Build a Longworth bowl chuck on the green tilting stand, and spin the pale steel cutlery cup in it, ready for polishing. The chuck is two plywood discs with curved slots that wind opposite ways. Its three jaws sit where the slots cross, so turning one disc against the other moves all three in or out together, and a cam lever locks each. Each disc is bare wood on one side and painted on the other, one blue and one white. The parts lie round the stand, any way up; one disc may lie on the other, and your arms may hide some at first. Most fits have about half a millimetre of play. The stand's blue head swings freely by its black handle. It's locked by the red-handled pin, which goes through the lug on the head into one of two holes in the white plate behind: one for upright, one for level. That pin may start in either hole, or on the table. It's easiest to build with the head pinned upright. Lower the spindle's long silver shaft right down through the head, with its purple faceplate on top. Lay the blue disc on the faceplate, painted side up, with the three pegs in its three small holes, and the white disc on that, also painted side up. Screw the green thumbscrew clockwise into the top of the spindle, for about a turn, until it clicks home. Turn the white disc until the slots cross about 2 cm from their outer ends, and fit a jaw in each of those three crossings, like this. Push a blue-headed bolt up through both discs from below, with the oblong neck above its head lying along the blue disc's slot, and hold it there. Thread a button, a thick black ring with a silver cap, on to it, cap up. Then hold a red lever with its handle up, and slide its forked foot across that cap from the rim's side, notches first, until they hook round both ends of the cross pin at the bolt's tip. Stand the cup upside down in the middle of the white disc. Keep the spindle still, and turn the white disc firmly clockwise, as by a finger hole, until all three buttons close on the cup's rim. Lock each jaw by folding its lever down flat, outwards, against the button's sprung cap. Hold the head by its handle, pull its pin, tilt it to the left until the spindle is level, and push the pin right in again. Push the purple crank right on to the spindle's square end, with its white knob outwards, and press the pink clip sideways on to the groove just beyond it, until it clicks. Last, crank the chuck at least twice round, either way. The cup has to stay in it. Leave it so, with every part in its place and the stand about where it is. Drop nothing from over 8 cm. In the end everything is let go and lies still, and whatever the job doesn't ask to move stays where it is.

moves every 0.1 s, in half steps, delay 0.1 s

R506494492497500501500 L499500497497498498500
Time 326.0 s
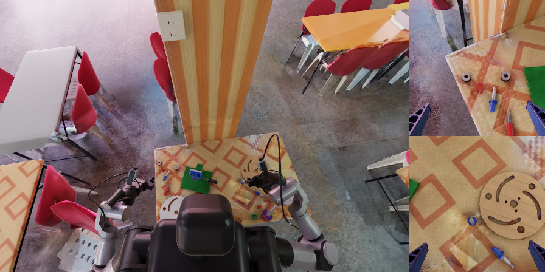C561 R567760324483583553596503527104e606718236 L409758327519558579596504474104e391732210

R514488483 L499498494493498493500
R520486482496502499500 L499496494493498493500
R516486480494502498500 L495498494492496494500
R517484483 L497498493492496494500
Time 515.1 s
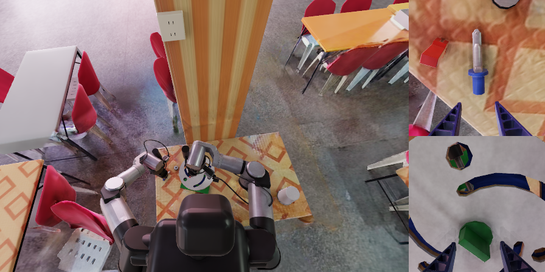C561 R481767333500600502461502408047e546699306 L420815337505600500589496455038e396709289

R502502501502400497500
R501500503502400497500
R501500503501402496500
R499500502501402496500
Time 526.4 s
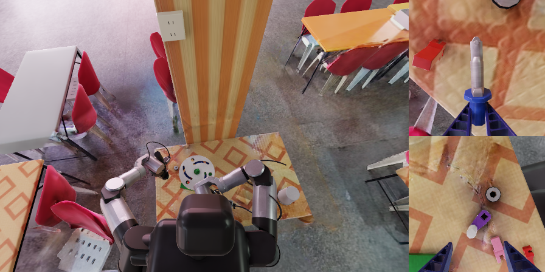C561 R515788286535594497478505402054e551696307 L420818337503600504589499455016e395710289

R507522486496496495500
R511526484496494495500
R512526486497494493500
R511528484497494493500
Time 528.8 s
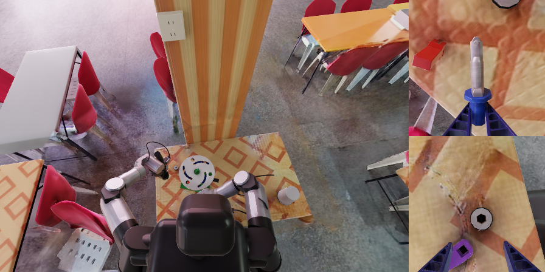C561 R520813279548588498495501400054e543717300 L420818337503600504589499455016e395710289

R503508495e502520490
R500508493
R502508497
R502508497498498499500
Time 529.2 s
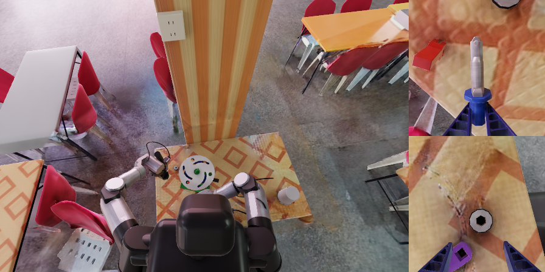C561 R520815279549587498495501400054e543719299 L420818337503600504589499455016e395710289

R503508495
R503508495
R503508495498498499500
R502508497
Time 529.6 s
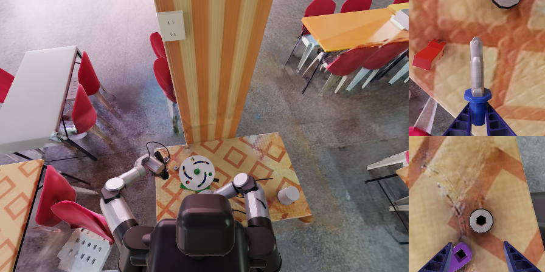C561 R520816279549587499496500400054e543721298 L420818337503600504589499455016e395710289

R503508495498498496500e500516490
R503508495e501518488
R500506493
R501502496
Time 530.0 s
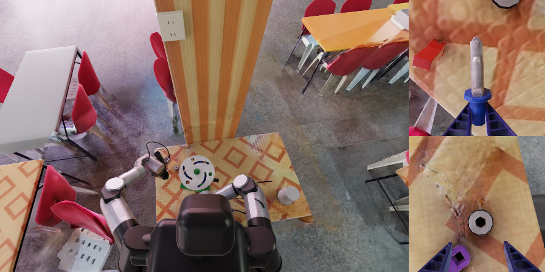C561 R521818278550586499497500400054e543723297 L420818337503600504589499455016e395710289

hold
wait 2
R507510497498496499500
R513520495497492501500
R518526495499492502500
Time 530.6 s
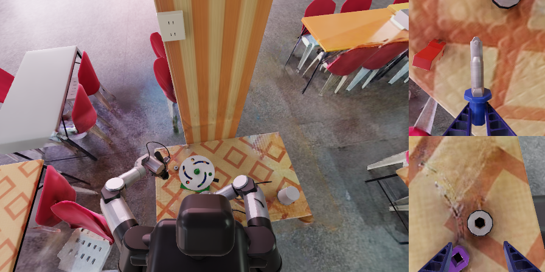C561 R521820278550587499500499400054e544724296 L420818337503600504589499455016e395710289

R518524495
R518522495498498499500e519524484
R517524500e522528479
R517524497
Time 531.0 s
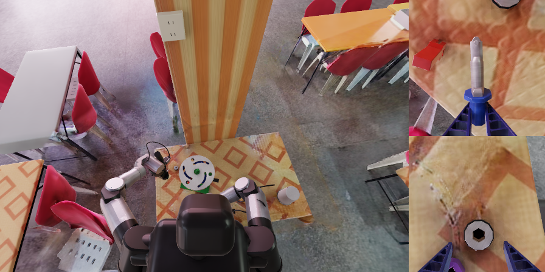C561 R525825277550587500503499400054e546727294 L420818337503600504589499455016e395710289

R513522499
R510514500
R508508498e512514486
R506506499e513516485
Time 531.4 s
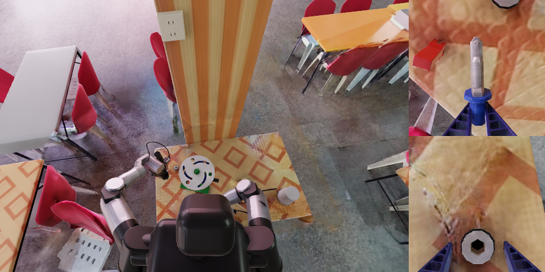C561 R526828278550587500503499400054e548729292 L420818337503600504589499455016e395710289

R502504497500500500460
R502502501500500500460
R502500501500500500460
R503500499500500500468
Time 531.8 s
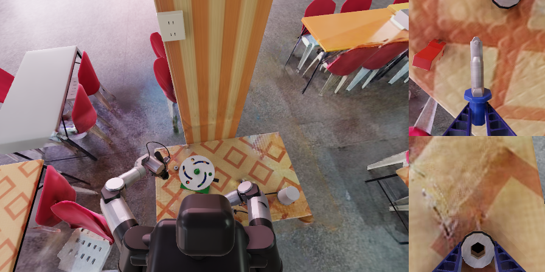C561 R527828277550587500503499400032e549731291 L420818337503600504589499455016e395710289

R503500499500500500469
R500500500500500500469
R500460500
R501420498
R498444503
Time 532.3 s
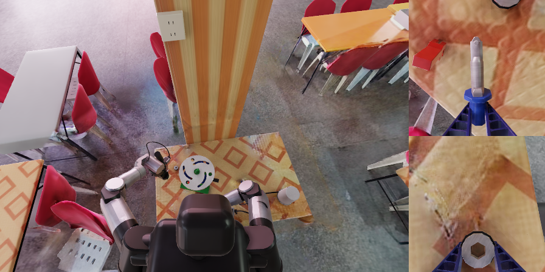C561 R527820277551586500503499400032e550729292 L420818337503600504589499455016e395710289

R496484502
hold
hold
R497490501499498502490 L504500501502502497490
R492478502499494502490 L507498500506502495490
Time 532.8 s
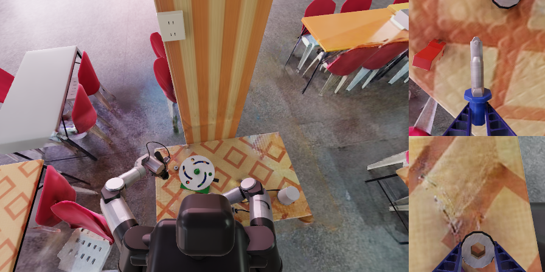C561 R527818277550587500503498400032e551726294 L421818337504600504589499455016e394710288

R487472505499492502490 L509496497507502493490
R487474505498492503490e485470521 L511496498507502493490
R485474504498492503490e483464525 L510498500507502493490
R488474506499492502490 L510498500507502493490
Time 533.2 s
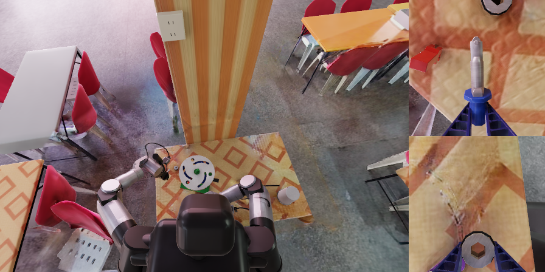C561 R524811278548588502509497400032e550721297 L423817337510599511588496453016e391709286

R488474504498492503490 L508498498509502494490
R493484503 L507498497505502496490
R492484504499496502490e487474515 L508498496503502495490
R489478505499492502490e483466517 L510496500506502495490
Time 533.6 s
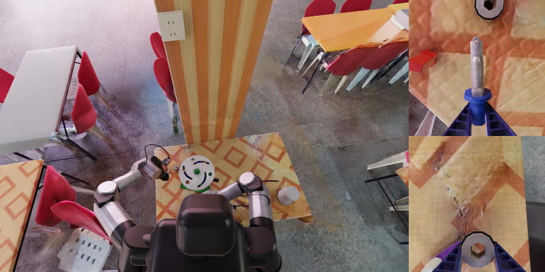C561 R522808278547588502513495401032e548718299 L424816337513598514588495452016e389708284

R486476510501490503490 L508498498508502496490
R487476505498490503490 L510498500507502493490
R485476507498490503490 L511498498507502493490
R486474510498490503490e488466514 L510496500509502494490
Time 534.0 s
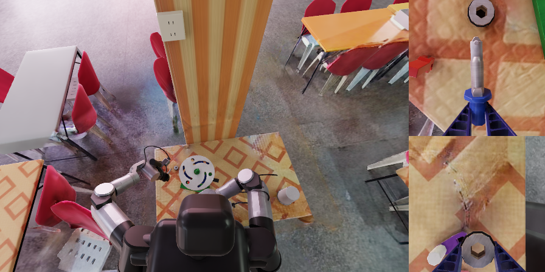C561 R519803280545589505520495402032e546712302 L426815337517597520587495451016e386708281

R487474508498490503490e487462515 L511496498507502493490
R493484507499494502490 L506498499503500495490
R492486504499494502490 L506498499505502496490
R487480508498490503490 L510496500509502494490
